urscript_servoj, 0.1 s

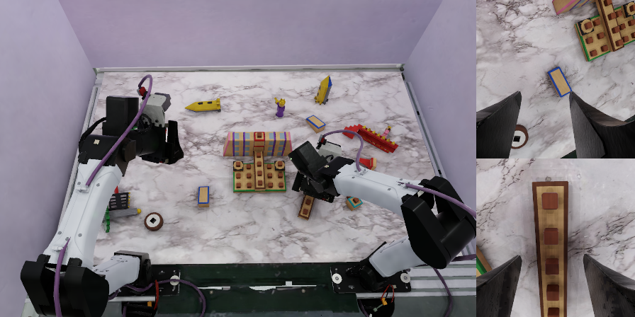R joints 37 85 45 -31 25 54, 251 -176 27, 47 -18 -86, -37 -93 -1, 64. L joints -8 66 65 -47 21 2, 280 211 209, 57 -44 -70, -37 -89 26, 49. Camera -166 52 944, 50 -1 -87, -1 -100 0
servoj([0.6394, 1.4915, 0.7813, -0.5448, 0.4350, 0.9428]) # right
rq_move(64) # right
servoj([-0.1385, 1.1510, 1.1368, -0.8252, 0.3718, 0.0289]) # left
rq_move(110) # left

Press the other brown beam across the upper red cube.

servoj([0.6409, 1.5117, 0.7843, -0.5435, 0.4271, 0.9444]) # right
rq_move(61) # right
servoj([-0.1385, 1.1500, 1.1367, -0.8252, 0.3718, 0.0289]) # left
rq_move(108) # left
